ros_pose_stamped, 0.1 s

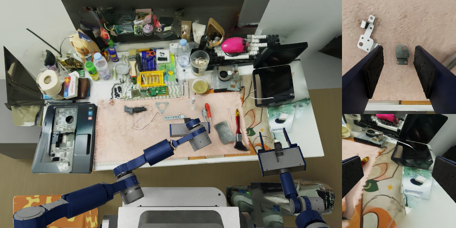R 386 -395 137, 93 1 -37, 11 -96 26, 86. L 418 -53 37, 17 2 -98, 6 -100 -1, 38. Camera 57 19 1264, 35 0 -94, 0 -100 0
right_pose: {position: {x: 0.3859, y: -0.3947, z: 0.1373}, orientation: {x: 0.820, y: 0.120, z: 0.554, w: 0.078}}
right_gripper: {position: 0.0860}
left_pose: {position: {x: 0.4182, y: -0.0528, z: 0.0371}, orientation: {x: -0.996, y: -0.030, z: -0.088, w: 0.006}}
left_gripper: {position: 0.0380}

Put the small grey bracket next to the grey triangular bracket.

right_pose: {position: {x: 0.3858, y: -0.3944, z: 0.1372}, orientation: {x: 0.820, y: 0.120, z: 0.554, w: 0.078}}
left_pose: {position: {x: 0.4197, y: -0.0552, z: 0.0323}, orientation: {x: -0.996, y: -0.044, z: -0.075, w: 0.003}}
left_gripper: {position: 0.0339}
